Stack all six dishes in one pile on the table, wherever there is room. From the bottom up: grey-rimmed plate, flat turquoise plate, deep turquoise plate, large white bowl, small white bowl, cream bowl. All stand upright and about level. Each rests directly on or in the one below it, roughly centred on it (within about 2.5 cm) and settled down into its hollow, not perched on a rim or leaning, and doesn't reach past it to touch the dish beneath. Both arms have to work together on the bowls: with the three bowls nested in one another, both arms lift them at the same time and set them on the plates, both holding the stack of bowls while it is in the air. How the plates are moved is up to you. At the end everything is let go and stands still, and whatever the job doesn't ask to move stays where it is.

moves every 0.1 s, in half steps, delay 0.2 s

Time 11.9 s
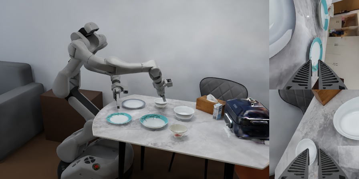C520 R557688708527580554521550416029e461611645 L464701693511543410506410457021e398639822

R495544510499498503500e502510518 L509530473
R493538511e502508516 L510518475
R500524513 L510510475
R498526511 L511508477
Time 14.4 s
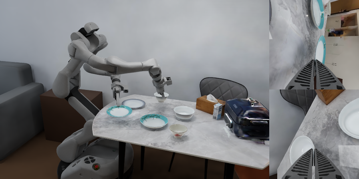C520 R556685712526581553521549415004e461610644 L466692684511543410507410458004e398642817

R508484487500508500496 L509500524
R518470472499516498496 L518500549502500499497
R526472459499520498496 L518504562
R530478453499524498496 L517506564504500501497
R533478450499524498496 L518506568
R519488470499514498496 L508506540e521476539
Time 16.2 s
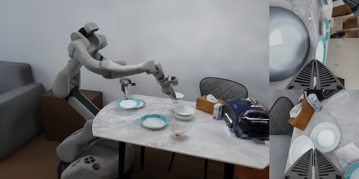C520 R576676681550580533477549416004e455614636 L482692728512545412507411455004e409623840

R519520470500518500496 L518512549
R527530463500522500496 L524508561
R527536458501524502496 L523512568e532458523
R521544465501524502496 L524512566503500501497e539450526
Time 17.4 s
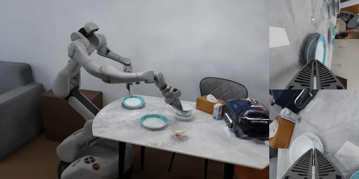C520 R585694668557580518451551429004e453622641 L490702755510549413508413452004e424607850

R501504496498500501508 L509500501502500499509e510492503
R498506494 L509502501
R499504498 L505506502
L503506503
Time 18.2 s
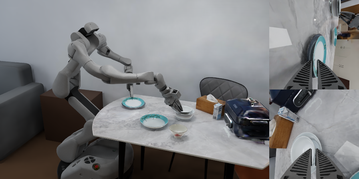C520 R584694667557580517451550429013e453622641 L491702755511554417508416446014e425605850

R492450484 L496502506529500504500e510458511
R492440484 L494502506525502504500e516460509
R498460488 L492494524516502503500
R502486493 L494482536506500500500
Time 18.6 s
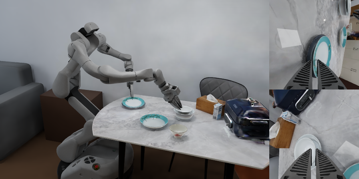C520 R582684664556581518451550429013e452620637 L491702756510570429510428431014e424600852

Re499488485 L491490527
Re498486484 L489486517
R507490489 L495480515
R504494494 L492482513
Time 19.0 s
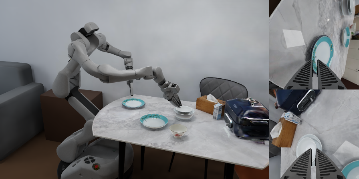C520 R582683664556581518451550428013e451619634 L491698761510572431510430429014e423596853

L491486512
L493488511
L495492508e505480502
Re500488487 L496492508e508480504
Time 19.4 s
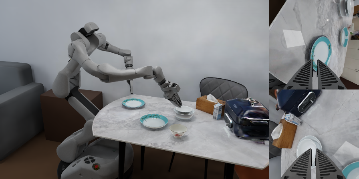C520 R582682664557581517451550428013e451618633 L490694763510571431510430429014e421593853

Re499486485 L498494507
R507490491 L500492506
R505494496 L498492505
L495496504
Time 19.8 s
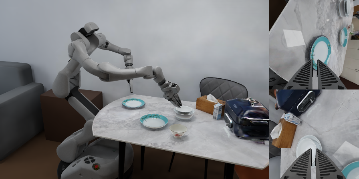C520 R582682664557580517451550428013e451616632 L490692765510572431510430429014e421590853

L497500503
hold
hold
hold
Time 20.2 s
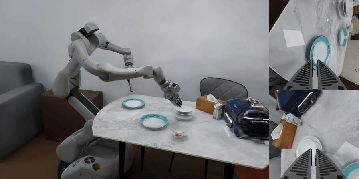C520 R582682663557580517451550428013e451616631 L490692765510572431510430429014e421591853

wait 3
R495500485500504500500 L507500478499500496500
R488500468500506500500 L515500454497500491500
R484504455500508500505 L526498437495500487500
R482504451500508500505 L533496431495500487500
R481506454500508500500 L532496435497500486500
R480504450500508500505 L534496435498500488500
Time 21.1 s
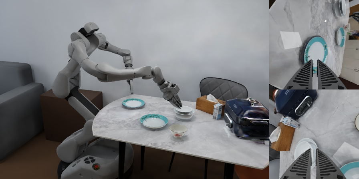C520 R580682656558580514448550430016e448617628 L493692754514569429506428431014e422594853

R478506446500508500505 L535498432497500491500
R479506442500508500500 L538496429497500491500
R487504464e482490474 L527494456499500492500
R487502464502504499500e482488474 L529492456500500494500
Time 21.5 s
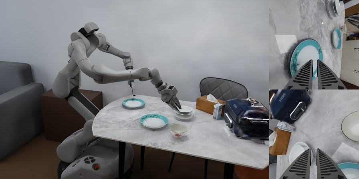C520 R576683646559580511445550433020e443617623 L498693741517567428502426432014e428598852

R488492449499506498500 L530498442
R483498440499506498500 L539494431498500494500
R488500466 L529492458497500492500
R485504465501504502500 L531490457500500494500
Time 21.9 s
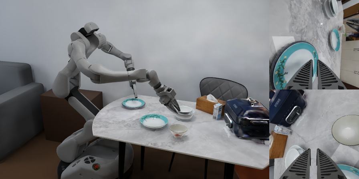C520 R574683638560580510443550435020e439616619 L502694730518566427501426433014e437600850

R483502457501504502500 L532498442
R478504446500506500500 L543490431
R486504467 L538486459500500494500
R486504467500502500510 L542484457500500494511e532532482
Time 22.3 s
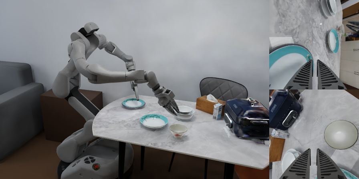C520 R571683629560580508441550437020e436615616 L505695720518566428501426433014e447603847

R484502455502502499510 L534496441500500500511e539552473
R478504444500504500506 L555482427497500497507
R485504465 L551476454498498494500
R486504467 L550478455
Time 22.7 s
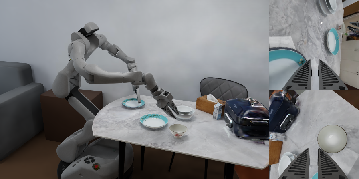C520 R568684621560580507440551438028e433615613 L509696710516568428501427432025e456609842

R483506457500502500500 L538494442501498502500
R479506442 L551486430499498503500
R485504465 L542478451
R485504463 L536482451498500501500
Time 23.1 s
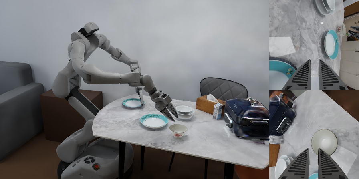C520 R565685613560580506439551440028e430614611 L517695699517568429502428431025e464618834

R483504453500502500500 L532498442502500506500
R480504444 L541488432499500504500
R486502462 L532484452
R491500469 L526488461499500504500
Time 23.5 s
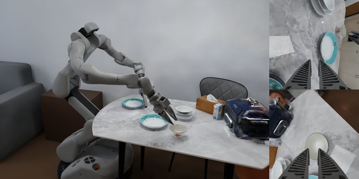C520 R562686606560580506438551441028e428613610 L521696690514570430505429430025e470624826

R491500469 L519496463502500506500
R491500469 L523490464501500504500
R491502476 L519492470e537488474
R493502479 L515494476501500502500e536482481
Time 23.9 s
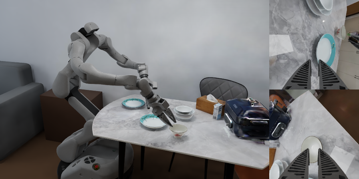C520 R560686600560580506438551441029e427612609 L524696683511571431508430429025e477626818

R492504484 L524492485501498502500
R493504486 L519494489
R493504488 L510496488
R493502488 L506498487501500502500e522484490
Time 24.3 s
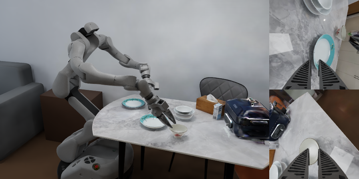C520 R560686598560579506438552441029e427612609 L527695680510572431509430429025e482625815

R493502488 L506500487e526480489
R493504488 L523492492500498500500
R495504491 L515494495
R496502495 L507498495
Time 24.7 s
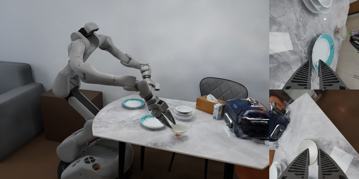C520 R559686596560579506438552441029e427612609 L528695678509572431510431429025e484623814

R497502497
R497502497
R497502497
R497502497
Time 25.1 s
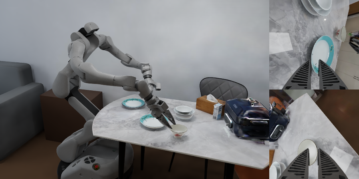C520 R559686596560580506438551441029e427612609 L529695678509572431510431429025e485623813

R497502497
R497502497
hold
hold
hold
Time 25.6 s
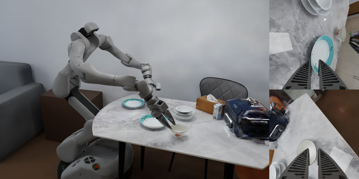C520 R559686595560580505438551440029e427612609 L529695678509572431510431429025e485623812

hold
R502524506 L498522494
R503546508 L498544490
R504550511 L500544483
R509542512 L500536481
R511536513 L502526476
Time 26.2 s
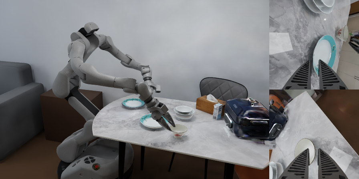C520 R559693596560580505438551440029e428614610 L529702676509572431510431429025e485625810

R513532512 L504522475
R509520507502502499471 L505510483500500500474
R503508503502502499471 L502502495500500500474e507494495
R500502500500502500490 L502500499502500499493
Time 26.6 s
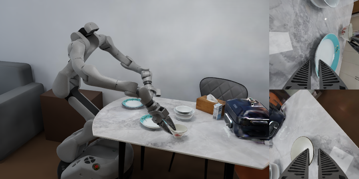C520 R561698599560580506438551440010e430616612 L529706672508572431511431429007e486627806

L505498502
L505498502
L505500502
R500478500 L505476502
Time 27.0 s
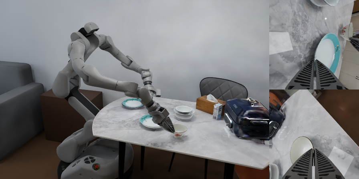C520 R561699599560580505438551440004e429616612 L528706671508573432510431428004e487626806

R500454500 L504452501
R506422500 L508422499
R508404499 L508410499
R508434499e498490494 L508442499
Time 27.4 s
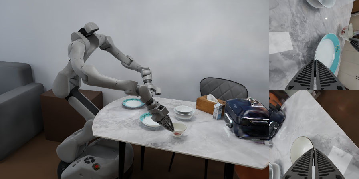C520 R560692599559581505437550441004e429615611 L528699672508573432510432428004e488625807

R508470499e501502502 L506478500e505486509
R498504505 L504494501e505490507
L506492500
L506492498
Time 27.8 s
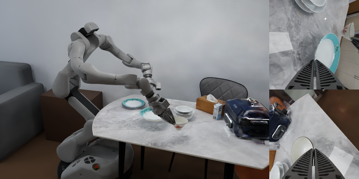C520 R561684598560580505437551441004e428613610 L528692672508573432510432427004e489622808

L503494497
L503494497
L503494497
L503494497
L504494499
L502496499
hold
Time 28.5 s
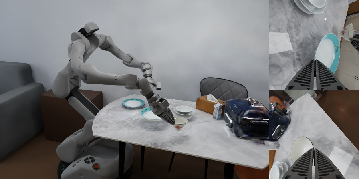C520 R561684598560580505437551441004e428613610 L529692672508573432510432428004e489621809

hold
R509492518499496498497 L492488520
R515484537499490496497 L483478540
R520478550498486494497 L475484560
R523474553498486494497 L470494570e479452565
R522476556499486496497 L470496570e478444563
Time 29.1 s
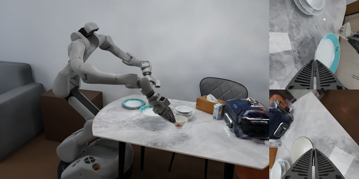C520 R563681606561578508443551436004e430613610 L525687679508572431510431429004e486617817

R523478558499488498497 L476498575
R524480560499488498497 L473502573
R524482561499486498497 L468508575504498501497
R514488540500492500497 L478510551
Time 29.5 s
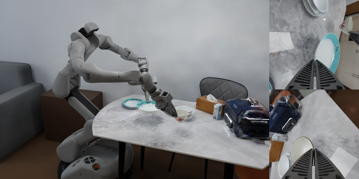C520 R567677615562577513449552432004e432612612 L521685691509572431510430429004e481608827

R516490539500494500497e521506518 L477512549
R520490550500492500497e529506521 L472506559
R519494565501488502497 L468512575
R512496540499492503497 L477516553e471466521
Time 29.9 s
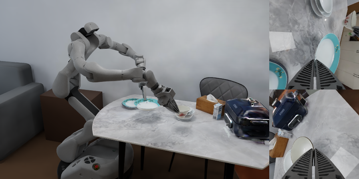C520 R572674626561577517454552428004e437612615 L515684703510572431510431429004e475597835

R516492539498494501497 L477518553e474462516
R520494548498492501497 L455528563504502505497
R524490560500490500497 L447532578506502506497
R516492539500494500497 L446540558505502509497
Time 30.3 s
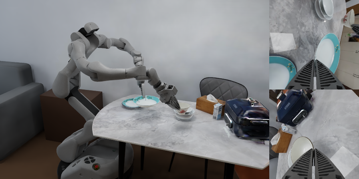C520 R574673634560578520457552426004e442612618 L515682711512572431508430429004e468590839

R517496541501494502497 L436548570506502511497e421562539
R520500550499492503497 L433550579506500511497e397594545
R525496563499490503497 L445532573501498508497
R517496541e525500529 L467520544
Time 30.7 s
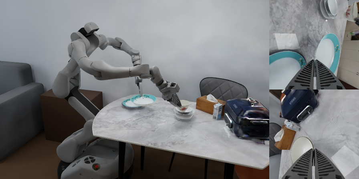C520 R578673643558578523461551424004e447611623 L508686723510574433509433427004e457591844

R517500541500496500497e524502532 L466524546
R519512553501494502497 L469518562e431526516
R520516563501492504497 L460524572e423524515
R514504540 L471518544
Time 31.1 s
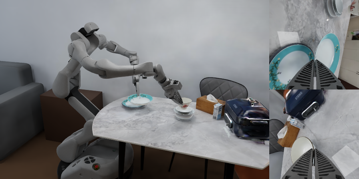C520 R582673653557579525464551422004e453610629 L503689733510574433509433427004e444599849

R515510535501496502497 L473518542
R516524539501496502497 L472516557
R516524543501494502497 L467522561
R512532534 L464524560
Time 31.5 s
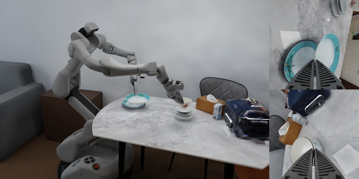C520 R585677662554579528466551421004e459608637 L497692745510574433509433427004e431601851

R512542528500496500497 L465524563
R507544514 L471530551501498504497
R503536508 L477532536
R501530502 L487534517
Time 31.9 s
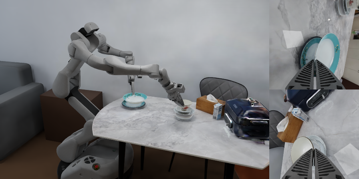C520 R587684667553579530468552421004e462608643 L493696754510574434510433426004e424603851

R502532499 L490536508
R501522497498502501514e506502521 L499518503500500500514
R501506497498502501511 L500504500500500500513e504494501
R494508506501500502508 L498502501502502499510e505492502
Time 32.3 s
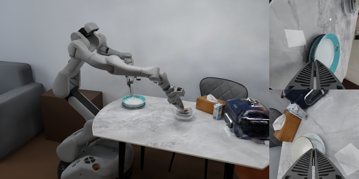C520 R588689666554579529467551421009e463609647 L492701756509574434511433427010e422604851

R494506502 L497506503
R498504501 L498504505
L498504505
L498506505
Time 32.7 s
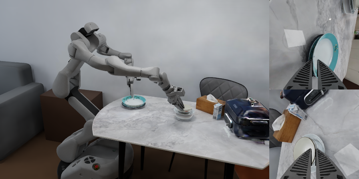C520 R587689667553579529467551421013e463609648 L491701756509574434510433427015e422604851

R495490491 L497496514
R493478486 L497486522
R492468484 L490476525
R492464484 L487472528
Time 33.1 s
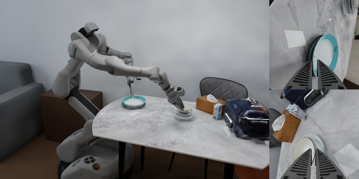C520 R587687665553580529467551420013e462609646 L492699758510574434510433426015e421602851

R492452484 L486462526
R492440484 L485454524e491446512
R498460490 L485476516e498460507
R501486496 L484502508
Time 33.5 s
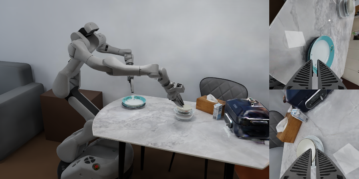C520 R585678663553580529467551420013e461608641 L492689762511574434510433427015e419598852

L493506505
L497504503
L497504503
L497504503
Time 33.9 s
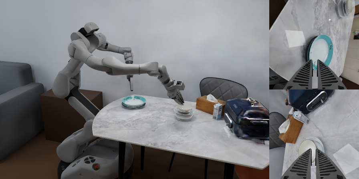C520 R585676662553580529467551420013e461607640 L491689763509574434510433426015e419594853

L497504503
L497504503
L497502503
L499502503
hold
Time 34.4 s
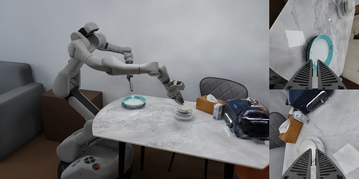C520 R585676662553580529467551421013e460607640 L490689763509575434510434426015e419594853

hold
R501500497499498498500 L521500488500498494500
R503502497 L544498474499498485500
R502506493499498496500 L559494464498498482500
R502508493 L566490459498498482500
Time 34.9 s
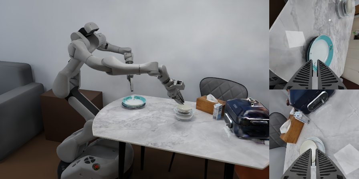C520 R586675662554579530469552420013e460607639 L495689760514574434507433426015e420596852

R501512491499498496500 L569490460497498480500
R501514491 L570490458500498481500
R501516491499498496500 L570488458500498483500e535514496
R501514491 L571490462500498481500
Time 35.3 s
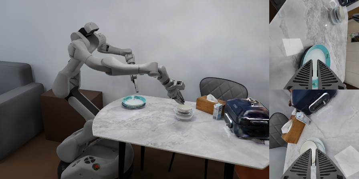C520 R586676662555577531471553420013e460608638 L506689753522571434501432427015e424601852

R499514492 L548492474500498487500
R501514491499498496500 L547488472498498490500
R503516490498498494500 L557492464500498487500
R502516489499498496500 L572490463501498485500
